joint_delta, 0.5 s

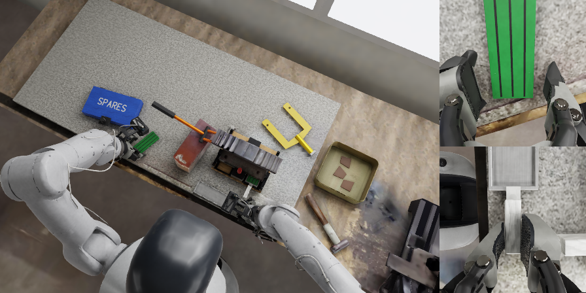R joints -133 43 129 -123 -3 -22 21, 317 -62 26, 2 62 -79, 100 -2 1, 15. L joints 102 65 -63 -125 -35 -15 0, 342 377 14, 35 -13 -93, -36 -93 0, 59. Camera 156 -79 1262, 26 14 -96, 46 -89 0

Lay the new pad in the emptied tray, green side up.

R499501501503500501497485 L500500500500499501500460
